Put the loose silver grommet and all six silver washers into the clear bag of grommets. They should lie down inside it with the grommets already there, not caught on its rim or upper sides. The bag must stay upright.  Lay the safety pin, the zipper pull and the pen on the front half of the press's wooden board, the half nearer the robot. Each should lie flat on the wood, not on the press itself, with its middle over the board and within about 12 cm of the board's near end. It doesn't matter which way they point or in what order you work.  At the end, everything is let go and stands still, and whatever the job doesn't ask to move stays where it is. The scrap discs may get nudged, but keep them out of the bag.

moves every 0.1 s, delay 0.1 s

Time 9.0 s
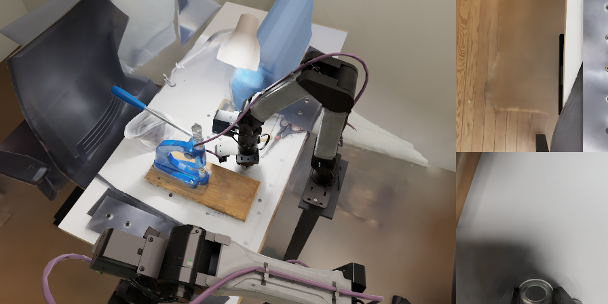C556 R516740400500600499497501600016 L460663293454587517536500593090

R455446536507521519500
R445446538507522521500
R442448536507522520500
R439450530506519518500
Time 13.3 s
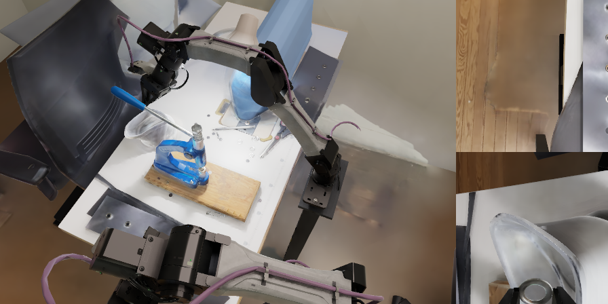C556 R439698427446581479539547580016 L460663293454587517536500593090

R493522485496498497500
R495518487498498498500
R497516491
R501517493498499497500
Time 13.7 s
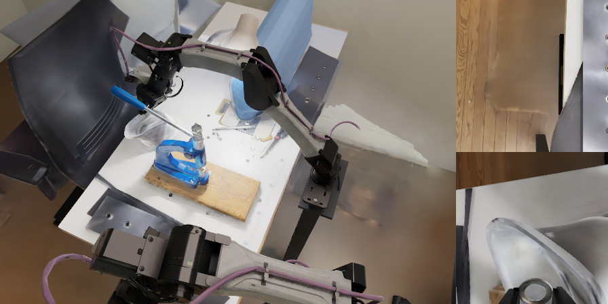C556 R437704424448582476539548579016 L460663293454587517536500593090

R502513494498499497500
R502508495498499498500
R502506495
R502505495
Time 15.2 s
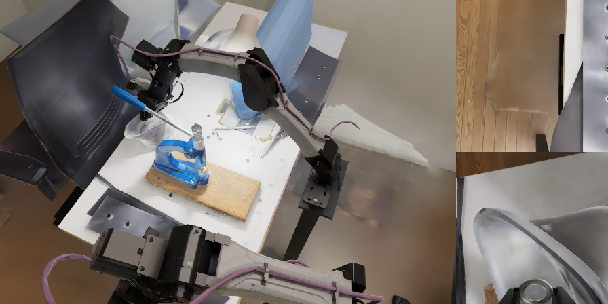C556 R437709422451583474540548578016 L460663293454587517536500593090

R499498501
R499498501
R499498501
R499498501
R500498501
R500498501
R499498501
R500498501
R499498501
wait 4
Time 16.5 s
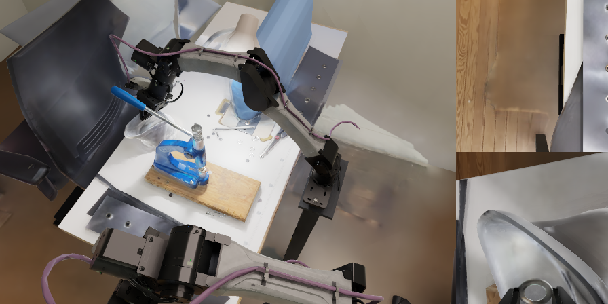C556 R437708422451583474540548578016 L460663293454587517536500593090

hold
R501504501504501497500
R502508503507503495500
R502511502509504493500
R502514499509504492500
R502514496508503492500
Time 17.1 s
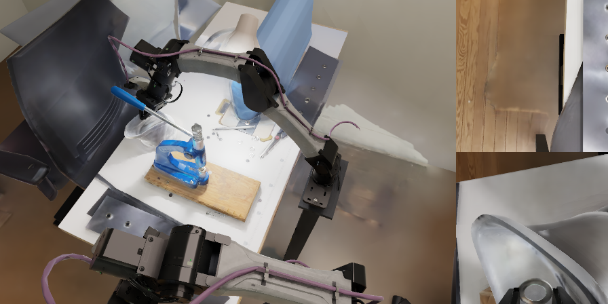C556 R437708423451584478541545579016 L460663293454587517536500593090

R502513497508503493500
R502511498506503494500
R502510498505503494500
R502509499504502495500
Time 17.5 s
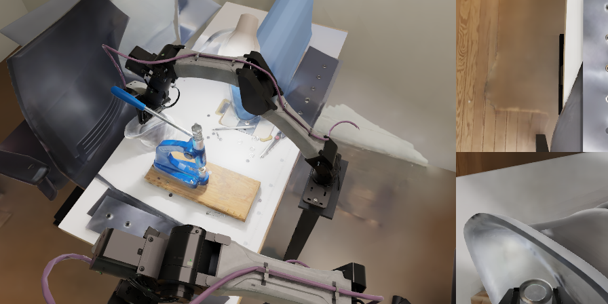C556 R436711420455588484544537582016 L460663293454587517536500593090

R502508499503501496500
R503506499502501497500
R502505500502501497500
R502505500502501497500
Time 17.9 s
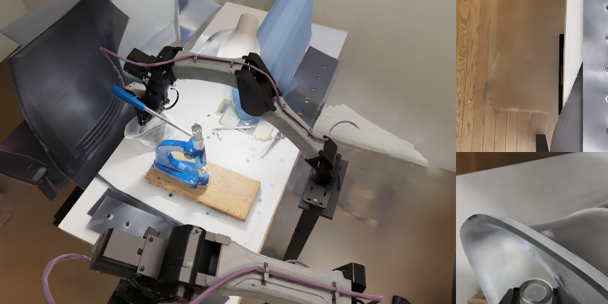C556 R436712420456589485545535582016 L460663293454587517536500593090

R502505500501501498500
R503505499
R503505499501501497500
R503505499
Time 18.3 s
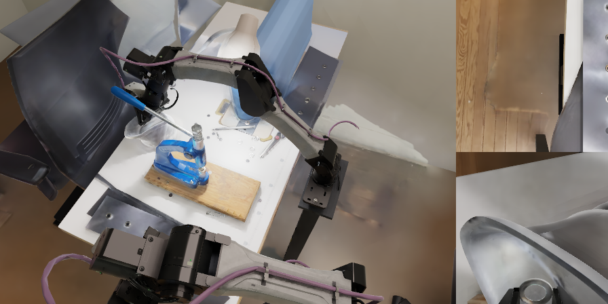C556 R436712420456589486545535582016 L460663293454587517536500593090

R503505499
R502504500
R502502501
R502502501
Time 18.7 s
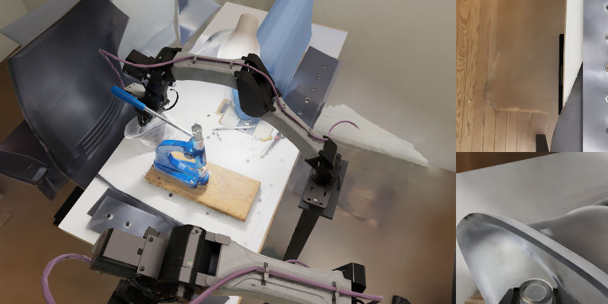C556 R436712420458590487546533582016 L460663293454587517536500593090

R501502500
hold
hold
hold
hold
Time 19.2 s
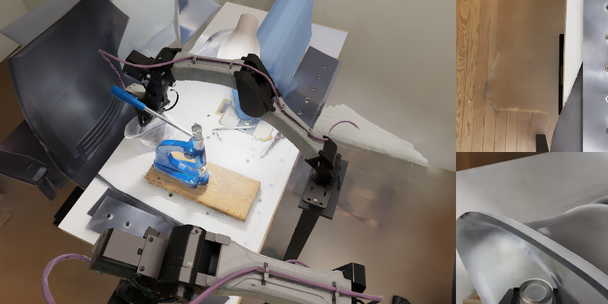C556 R436713420458590487547533582016 L460663293454587517536500593090

hold
R500500500500500500514
R500500500500500500505
hold
hold
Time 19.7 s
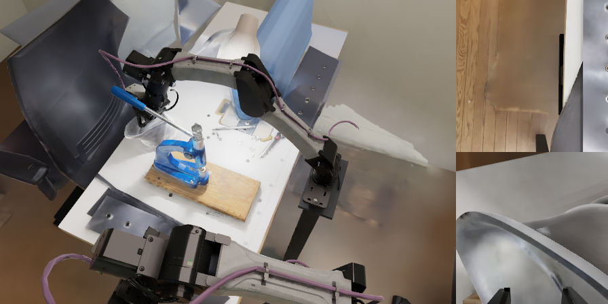C556 R436713420459590487547533582023 L460663293454587517536500593090

hold
hold
hold
R500495498495497503500
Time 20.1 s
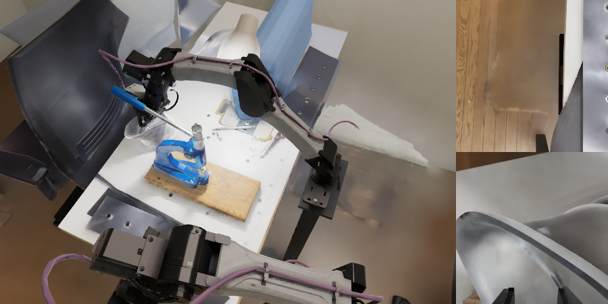C556 R436713420459590487547533582021 L460663293454587517536500593090

R499490495491494507500
R499485496488493509500
R500479499487492511500
R499467507488494514500
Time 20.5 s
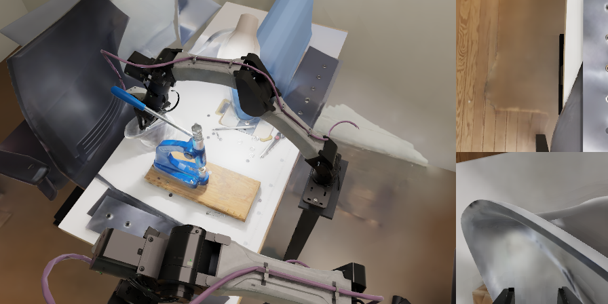C556 R437713418457588478543541581021 L460663293454587517536500593090

R500461510489495515500
R502451515495498516500
R504443521501501517500
R507441526511507516500
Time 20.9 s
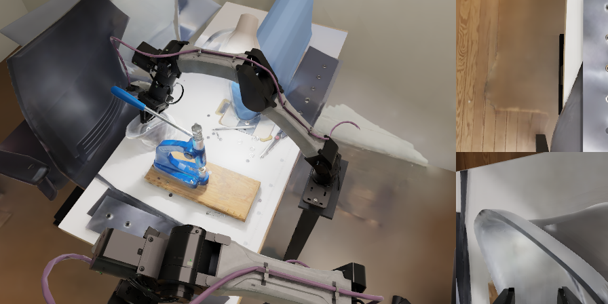C556 R438711421453582469540552576021 L460663293454587517536500593090

R508442528518512515500
R520453521525519511500
R529463517530526508500
R545481509530528504500
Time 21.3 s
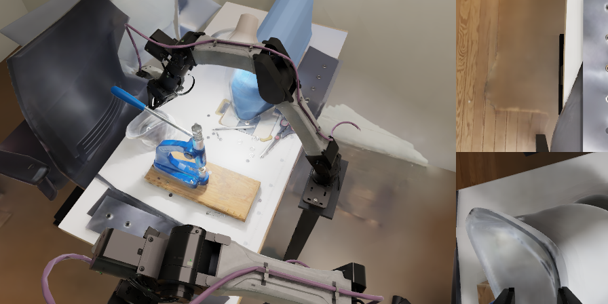C556 R444703428445582482545546576021 L460663293454587517536500593090

R550489507530527503500
R552501511526525502500
R552508515523524501500
R549514519521522501500
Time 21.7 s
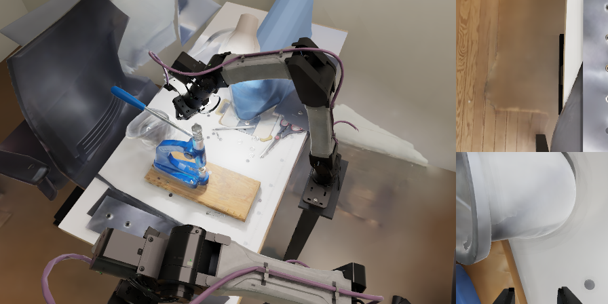C556 R465708424453587513564523573021 L460663293454587517536500593090

R547517519519520502500
R541519519517518503500
R536520520516515504500
R520520519512510505500
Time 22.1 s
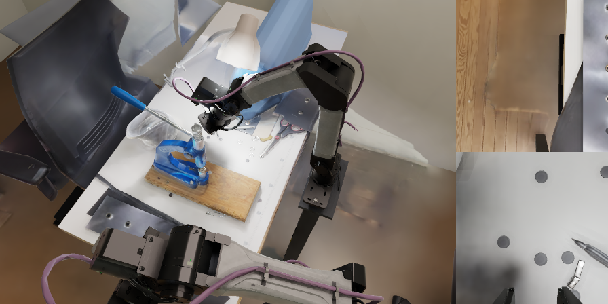C556 R486722425467588533578506563021 L460663293454587517536500593090

R508521518508506505500
R497513516506504505500
R496513513504503503500
R498506509503502502500
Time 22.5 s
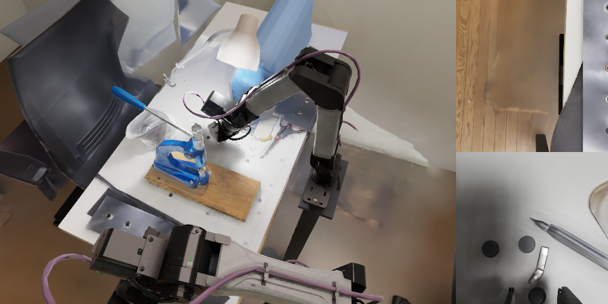C556 R494735427472587540582500558021 L460663293454587517536500593090

R499499508503502502500
R498494508503502502500
R498494507503502502500
R498494507503501502500
